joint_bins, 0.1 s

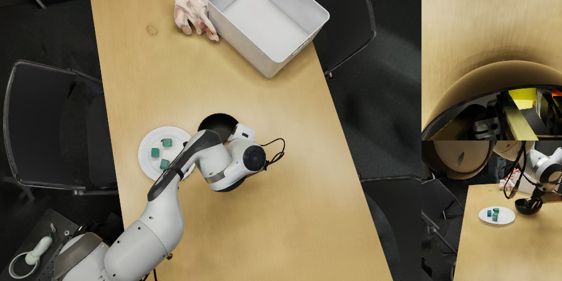R joints -27 56 15 -60 9 116 -77, 764 -162 37, 11 34 -93, -82 56 11, 31. Camera 569 -243 1078, 18 12 -98, 54 -84 0

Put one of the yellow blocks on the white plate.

128 127 128 128 128 127 129 0
